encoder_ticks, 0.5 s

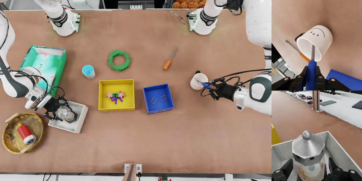R joints -18 37 21 -112 92 144 -141, 684 -393 76, 48 70 -53, 82 -57 0, 78. L joints -18 40 27 -91 -42 80 -68, 520 438 139, -53 -53 -66, 83 -17 -54, 20. Camera 860 33 1039, -32 -1 -95, 0 100 -1
1843,2467,2281,778,3092,3692,444,78,1848,2508,2360,1015,1570,2960,1271,20

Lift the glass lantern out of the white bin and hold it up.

1843,2467,2281,778,3092,3692,444,78,1849,2519,2356,1018,1574,2970,1296,0
